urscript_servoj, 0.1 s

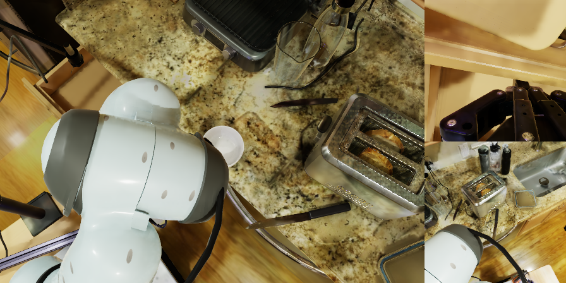R joints 7 36 41 -146 -123 156 137, 177 348 -66, 18 19 -96, -41 91 11, 1. Camera 238 -47 1018, 17 22 -96, 79 -61 0
servoj([0.1180, 0.6347, 0.7179, -2.5561, -2.1456, 2.7170, 2.3874])
rq_move(253)

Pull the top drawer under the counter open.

servoj([0.1049, 0.6199, 0.7281, -2.5738, -2.1546, 2.7165, 2.3990])
rq_move(254)
